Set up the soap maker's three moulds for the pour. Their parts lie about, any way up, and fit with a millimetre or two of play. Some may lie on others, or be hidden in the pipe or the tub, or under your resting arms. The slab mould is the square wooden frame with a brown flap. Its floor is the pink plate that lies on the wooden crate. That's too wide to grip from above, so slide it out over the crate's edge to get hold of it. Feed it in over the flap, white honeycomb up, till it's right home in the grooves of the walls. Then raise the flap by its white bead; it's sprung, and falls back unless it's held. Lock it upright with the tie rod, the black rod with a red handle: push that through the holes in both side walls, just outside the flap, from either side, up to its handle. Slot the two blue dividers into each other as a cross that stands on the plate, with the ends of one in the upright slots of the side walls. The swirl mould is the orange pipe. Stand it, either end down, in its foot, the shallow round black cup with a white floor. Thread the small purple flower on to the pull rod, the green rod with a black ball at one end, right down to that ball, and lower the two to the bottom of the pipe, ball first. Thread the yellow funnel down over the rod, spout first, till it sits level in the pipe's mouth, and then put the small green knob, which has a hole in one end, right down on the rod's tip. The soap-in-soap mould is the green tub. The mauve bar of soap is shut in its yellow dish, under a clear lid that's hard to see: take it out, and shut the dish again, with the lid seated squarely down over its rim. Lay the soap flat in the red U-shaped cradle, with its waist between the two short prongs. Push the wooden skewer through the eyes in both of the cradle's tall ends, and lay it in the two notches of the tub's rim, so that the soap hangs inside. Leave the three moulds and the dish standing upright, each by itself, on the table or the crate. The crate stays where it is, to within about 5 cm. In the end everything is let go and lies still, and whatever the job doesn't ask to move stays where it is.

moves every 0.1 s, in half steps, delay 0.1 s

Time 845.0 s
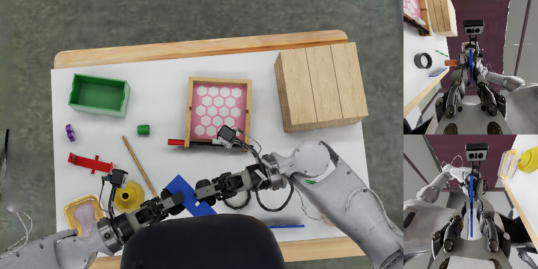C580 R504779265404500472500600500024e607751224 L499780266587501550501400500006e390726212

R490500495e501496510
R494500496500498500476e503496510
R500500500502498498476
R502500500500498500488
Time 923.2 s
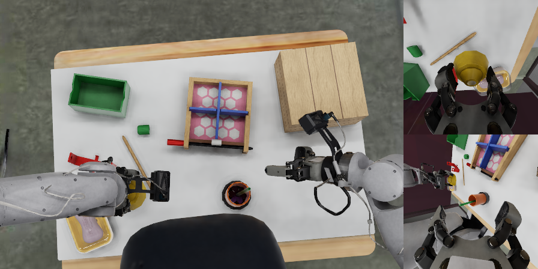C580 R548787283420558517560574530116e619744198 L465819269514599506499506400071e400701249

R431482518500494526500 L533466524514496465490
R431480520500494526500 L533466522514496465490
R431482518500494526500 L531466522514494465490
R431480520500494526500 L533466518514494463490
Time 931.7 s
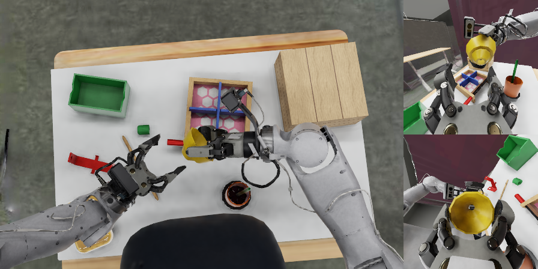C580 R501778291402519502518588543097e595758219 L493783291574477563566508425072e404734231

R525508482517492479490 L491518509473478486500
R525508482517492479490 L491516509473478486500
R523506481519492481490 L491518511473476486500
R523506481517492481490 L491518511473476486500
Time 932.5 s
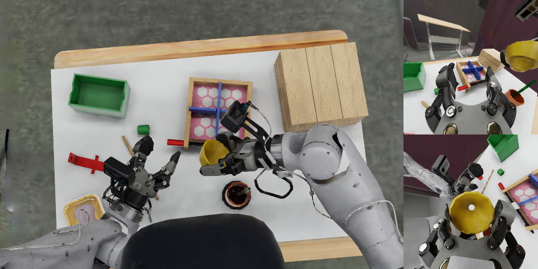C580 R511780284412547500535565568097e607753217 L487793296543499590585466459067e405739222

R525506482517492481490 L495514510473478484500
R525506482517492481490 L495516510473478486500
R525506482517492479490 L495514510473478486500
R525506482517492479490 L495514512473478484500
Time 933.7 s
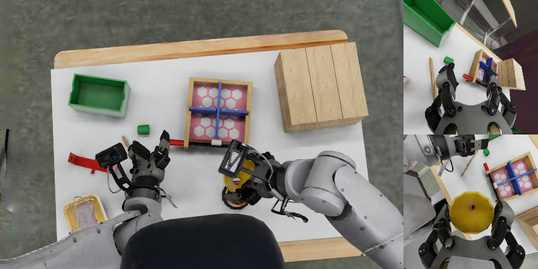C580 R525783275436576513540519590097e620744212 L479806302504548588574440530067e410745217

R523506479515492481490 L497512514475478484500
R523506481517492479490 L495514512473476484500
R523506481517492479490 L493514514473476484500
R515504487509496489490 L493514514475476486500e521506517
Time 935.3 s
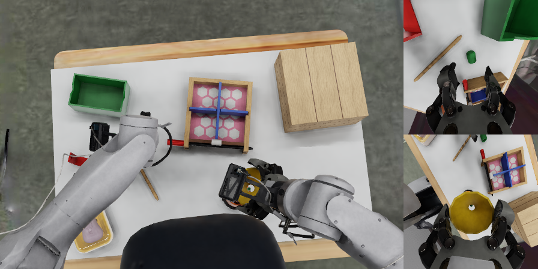C580 R531784270449583521536498593097e625739209 L472823308495598520507481598056e427747232

L491502511492492498500
L502502506492492496488e496480528
L499504508488490493488e496472538
L489506513486490495493
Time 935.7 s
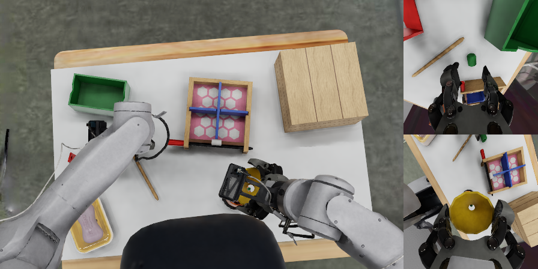C580 R531784270449583521536498593097e625739209 L471825308497599512500488599047e427744237

L493506512488490495500
L504500506494494496500
L504496504e495488512
L504496504e493490510
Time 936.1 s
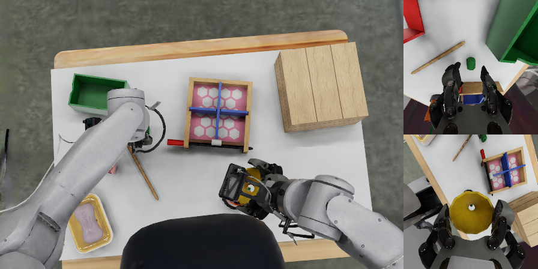C580 R531784270449583521536498593097e625739209 L470826309500600505493495600043e428741241

L500496506
hold
hold
hold
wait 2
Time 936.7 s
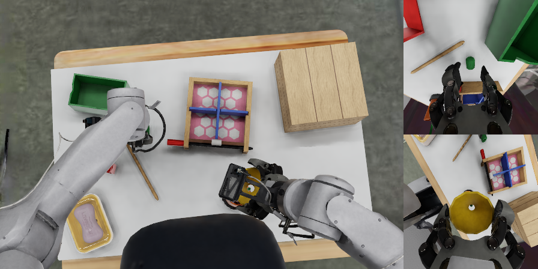C580 R531784270449583521536498593097e624739209 L470826310499600506494494600043e427740242

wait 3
R498508500
R498516500
R496522498
R498522496
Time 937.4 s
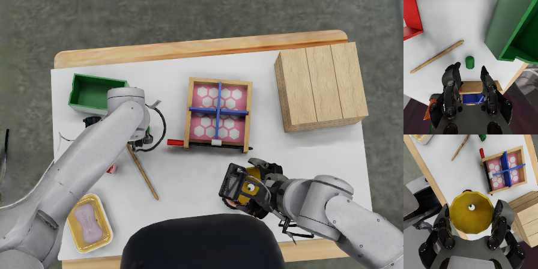C580 R531786271450583522536497593097e624739209 L470826310500600506494494600043e427740242

R496526496
R496528496
R490534493
R484538493
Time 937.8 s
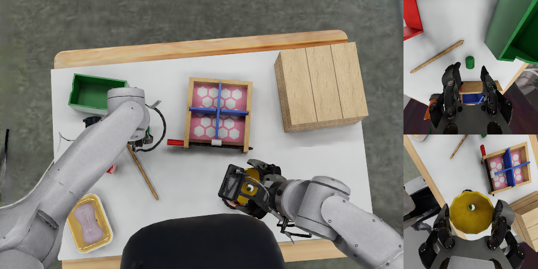C580 R531791271450583522536497593097e623740208 L470826310500600506494494600043e427740242

R481542491
R481538491
R487524491
R488520493
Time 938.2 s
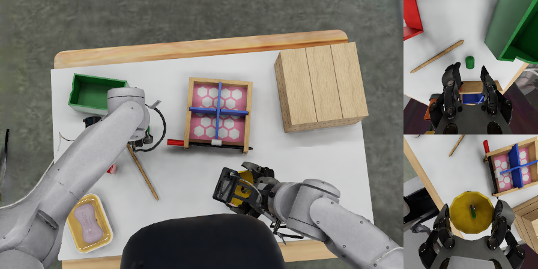C580 R528798270450584522536497593097e621743207 L470826310500600506494494600043e427740242

R488522495
R488522493
R490518495
R492516496
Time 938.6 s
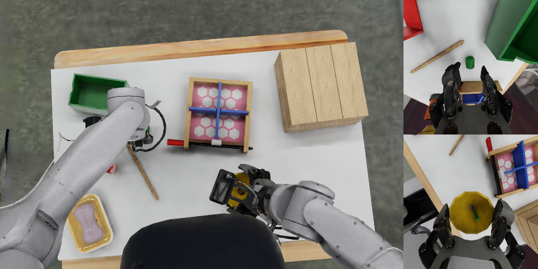C580 R527802270450584522536497593097e619745206 L470826310500600506494494600043e427740242

R494514496
R494514496
R496514496
R496512496
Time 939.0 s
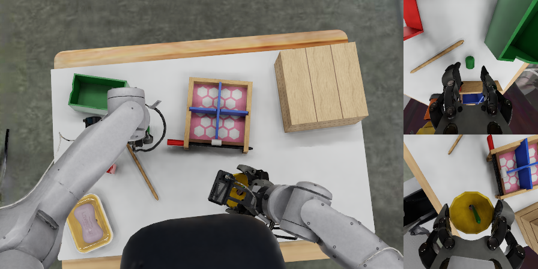C580 R526805269450584522536497593097e618745206 L470826310500600506494494600043e427740242

R496506496
R496502496
R496502496
R496502496
R496502496
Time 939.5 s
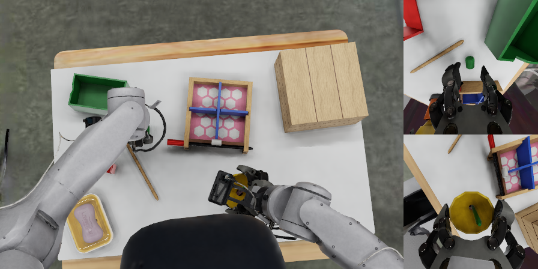C580 R526806269449584522536497593097e618746206 L470826310500600506494494600043e427740242

hold
hold
hold
hold
R500504500498500502490
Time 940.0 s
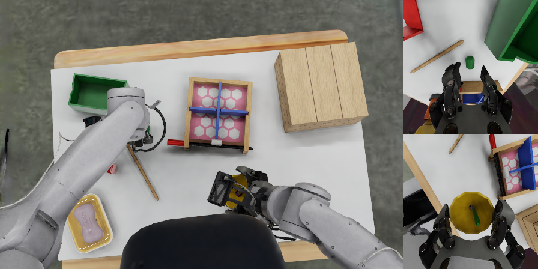C580 R526806269449583521536498593097e618746206 L470826310500600506494494600043e427740242

R500508500
R500510500
R500510500
R500510498
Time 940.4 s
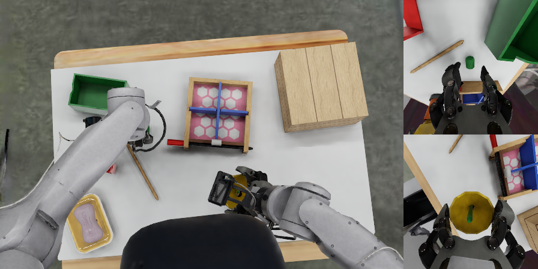C580 R526807269449583521536499593097e618746206 L470826310500600506494494600043e427740242

R500510500
R500510500
R500510500
R500510500
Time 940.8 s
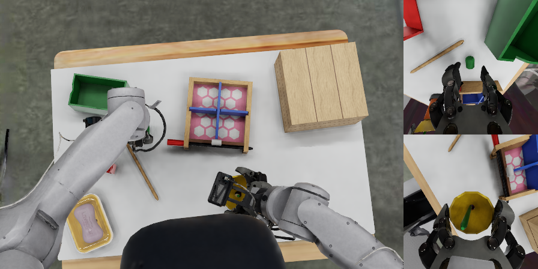C580 R526810269449583521536499593097e617746205 L470826310500600506494494600043e427740242

R500508500
R500508500
R500508500
R500500500
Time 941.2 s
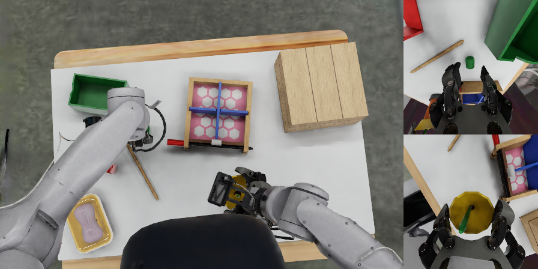C580 R525810269448583521536499593097e617746205 L470826310500600506494494600043e427740242

R500500500500500500490
R500498500
hold
hold
R502500500500500500524
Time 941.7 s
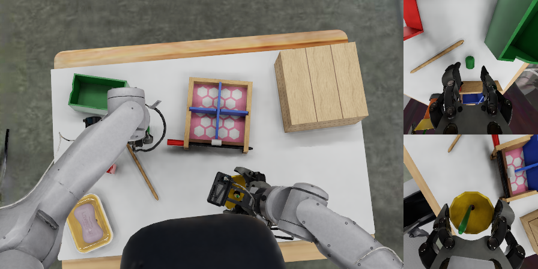C580 R525810269448583521536499593097e617747205 L470826310500600506494494600043e427740242

R502500500500500500524
R500500500500500500517
hold
hold
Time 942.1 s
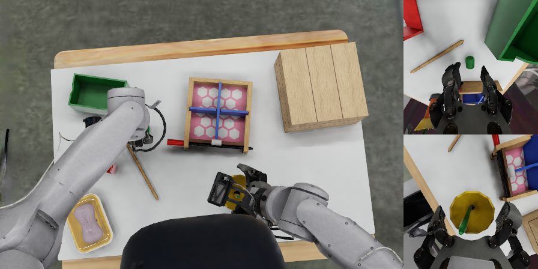C580 R525811269448583521536499593119e618746205 L470826310500600506494494600043e427740242

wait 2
R516464495
R533430488
R543414489
R543416487
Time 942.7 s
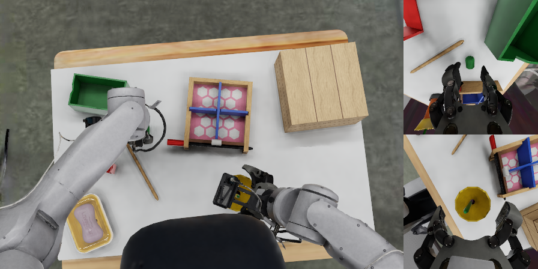C580 R529801267447582520536500593119e622742205 L470826310500600506494494600043e427740242

R528452494
R514488499
R504502498
hold
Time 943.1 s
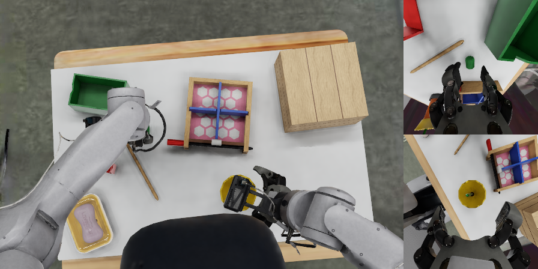C580 R533793265448583521535499594119e628735204 L470826310500600506494494600043e428740242

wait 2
R517498509492512505500 L500524500
R533496514483522511500 L498546502498500500500
R545500519481526509500 L496546500
R547500517481526509500 L496532502e509486519
